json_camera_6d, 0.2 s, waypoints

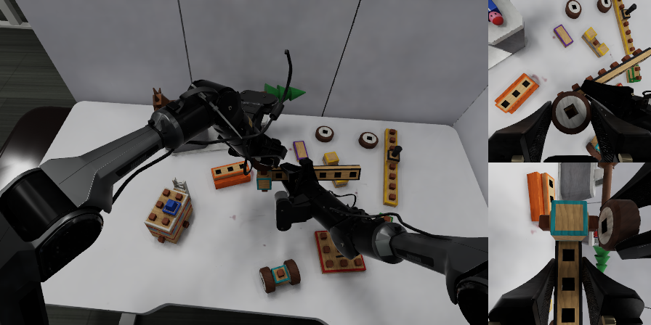R 95 26 683, -42 -45 79, -8 -85 -52, 31. L 41 -9 642, 40 38 83, 82 25 -51, 51. Camera 697, 0 -57 -82
{"right": {"position": [0.095, 0.026, 0.683], "rotation": [-0.903, 0.284, -0.322, -0.080, -0.848, -0.524], "gripper": 0.031}, "left": {"position": [0.041, -0.009, 0.642], "rotation": [0.407, -0.889, 0.212, 0.821, 0.254, -0.512], "gripper": 0.051}}

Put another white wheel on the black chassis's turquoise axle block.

{"right": {"position": [0.095, 0.026, 0.683], "rotation": [-0.904, 0.281, -0.322, -0.077, -0.848, -0.524], "gripper": 0.000}, "left": {"position": [0.041, -0.009, 0.642], "rotation": [0.408, -0.888, 0.211, 0.821, 0.256, -0.511], "gripper": 0.010}}
